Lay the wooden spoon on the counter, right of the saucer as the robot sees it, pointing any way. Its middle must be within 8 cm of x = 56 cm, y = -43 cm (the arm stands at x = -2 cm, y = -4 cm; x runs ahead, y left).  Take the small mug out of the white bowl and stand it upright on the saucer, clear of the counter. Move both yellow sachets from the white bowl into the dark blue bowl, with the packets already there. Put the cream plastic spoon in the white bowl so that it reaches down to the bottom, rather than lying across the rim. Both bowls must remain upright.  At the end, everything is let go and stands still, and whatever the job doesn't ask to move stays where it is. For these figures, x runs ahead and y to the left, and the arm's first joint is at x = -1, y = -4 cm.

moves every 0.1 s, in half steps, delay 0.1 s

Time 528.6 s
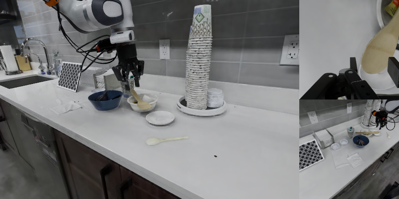C520 R480549421507600499576495565042e400445336

R522540605503566513500
R520530586502554512495
R518522570502544509500
R513510546501528507500
R508500527499518506500
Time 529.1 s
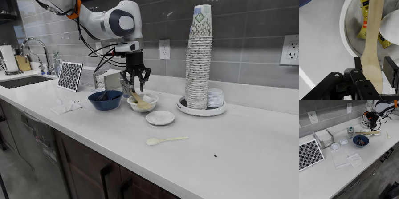C520 R483557437502600500593498536034e409454347

R504492512499510506500
R501488507499508506500
R498488504501506504500
R498490504500506503500
R497494502
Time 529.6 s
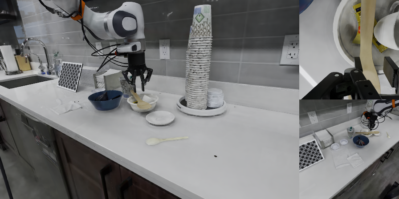C520 R484557439501600500595499531034e411457349

R497498502
hold
hold
hold
hold
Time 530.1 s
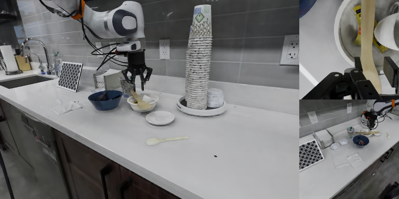C520 R484556440500600500596500530034e410457350

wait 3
R500520503
R498542504
R498560504
R501572504
R504566505
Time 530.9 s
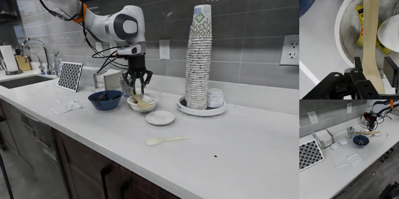C520 R483561440499600499596501530034e412458351

R502556503
R501534502
R501516502
R501504502503500498466
R500500500503500498466
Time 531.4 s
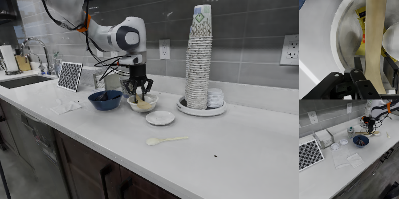C520 R484570440498600498596502530032e414462353

R500500500503500498469
R500500500503500498478
R500500500503498498478
R499500498503498498478
R498500497
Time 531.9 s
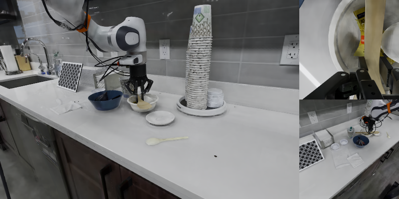C520 R484570440499600499596501529022e414462353

R496500495
R495500494
R496500495
R496500495
R498500497
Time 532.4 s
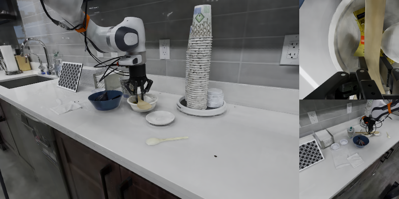C520 R484570440500600500596500530022e413461353

hold
hold
hold
hold
R502474499498502501490
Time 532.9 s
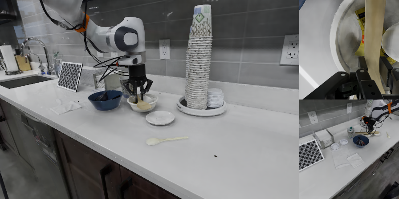C520 R484570440500600500595500530022e413460352

R502448496498506501490
R522434470498512501490
R541428442498518501490
R568446402498524501490
R584470374498528501490
R592490355497530502490
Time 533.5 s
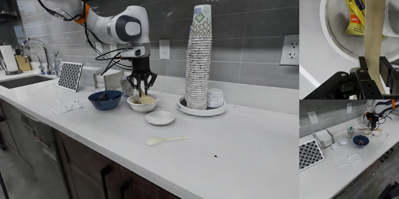C520 R491561432501600500597499523022e412457348

R592500349498528504490
R592502355500526503490
R593500359501526502490
R593500364503526500490
R593498367503526500490
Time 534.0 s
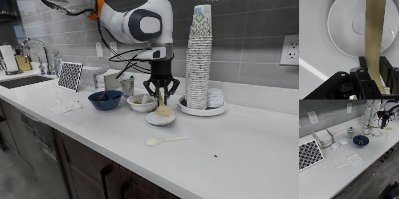C520 R510561402500600499600500504022e416455340

R597500369502524499490
R600500369502524499490
R604508374502526499490
R612518377502526499490
R601554402502522499490
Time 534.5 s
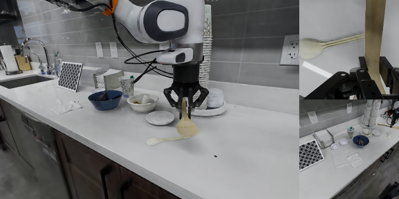C520 R527561372500600499599500487022e421456334

R588588424500516500490
R564604464500508500490
R548606493
R536586513
R529564518
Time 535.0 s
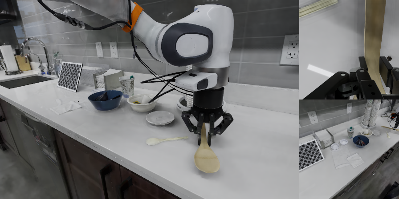C520 R536576358499600499598501478022e429463332

R527534517
R525514516
R524504517502500499522
R524500517502500499522
R521502517502500499522
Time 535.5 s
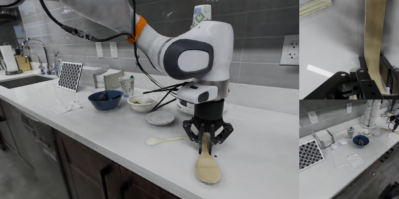C520 R537582358499600499598501478026e432466333

R518504513502498499514
R514506512
R509508508
R507506505
R501502502
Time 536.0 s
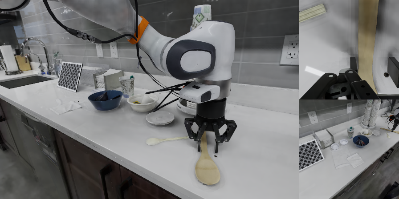C520 R539582360500600500598500478044e433468334

hold
R496496498
R495494497
R495496497
R495496497
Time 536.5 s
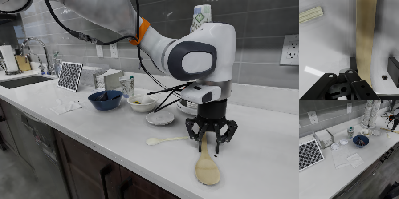C520 R540583360500600500598500479044e433468334

R494496499
R496496501
R496496501
R497496500
R497496500
R496496498
R496498498
hold
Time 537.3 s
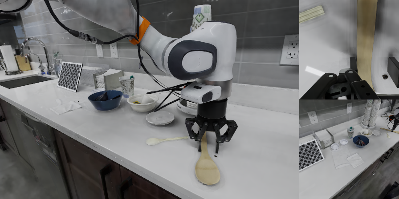C520 R540582360500600500598500479044e433468334

hold
R496502498
R496502498
hold
hold
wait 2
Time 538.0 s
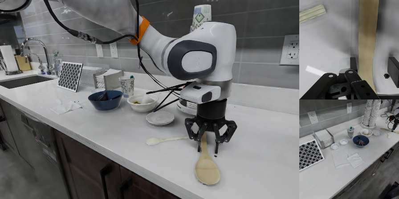C520 R539582360499600500598501479044e433468333

hold
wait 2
R503474500
R503448500
R499410506498480501500
R493380508495458504500
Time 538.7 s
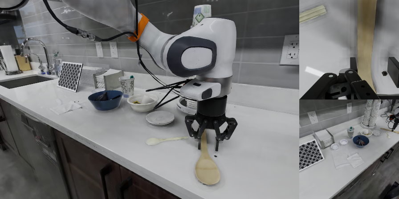C520 R539579360500600500598500480044e432466333

R480386536492440506500
R469406563489432506500
R452448597488428504500
R443480617487426506500
R437500630485426504495
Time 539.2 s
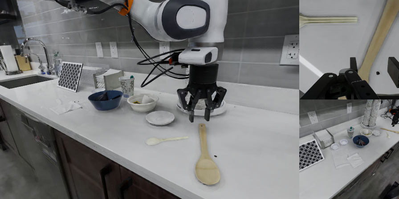C520 R533560371497600499599503517044e426460333

R437504630485426504495
R442502629487426503494
R445498626487426503500
R449498625487426503500
R453500627487426503500
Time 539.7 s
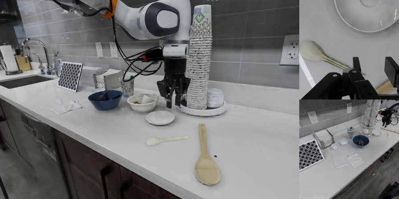C520 R517559399495600494579507561037e422460341

R457506629487426503500
R460508632487428503500
R461510636487428503500
R462510638487428500500
R468510630487432500495
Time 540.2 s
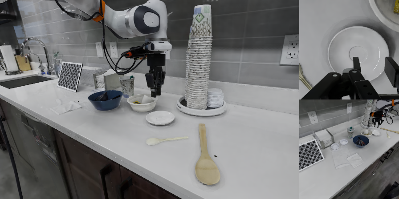C520 R502558424496599488542513590037e420465351

R474510621489438499495
R486512598490450500500
R498512578492460499500
R515512547493476498500
R524512524495488497500
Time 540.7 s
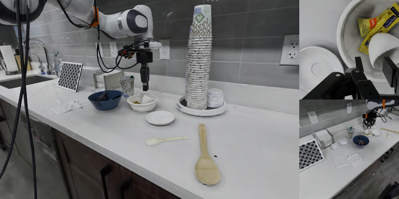C520 R492557445499599484507516598032e419474361

R527512509495494497500
R525510503495498494500
R523510500495498494500
R522510498495500494500
R517508502
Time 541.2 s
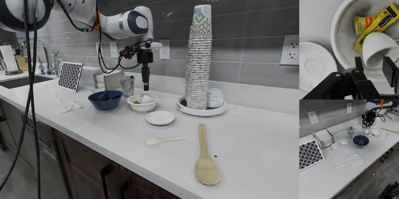C520 R493558446500599483503517598032e420478364

R513502507
R509496508
R503492507
R500492503
R498496501
